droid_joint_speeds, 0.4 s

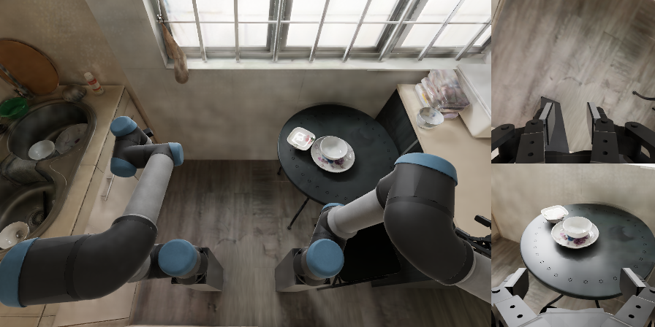R joints -297 -81 89 -42 -58 -160, 84 -670 1085, 79 39 -47, 44 -90 0, 85. L joints -175 -99 125 -118 -98 -21, 380 386 924, 4 -15 -99, 44 -88 15, 31. Camera -132 14 1828, 50 1 -87, 1 -100 0

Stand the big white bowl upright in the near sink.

[0.00, 0.00, 0.00, 0.00, 0.00, 0.00, 0.00, -0.69, 0.10, -0.01, -0.25, 0.01, -0.70, 0.64]
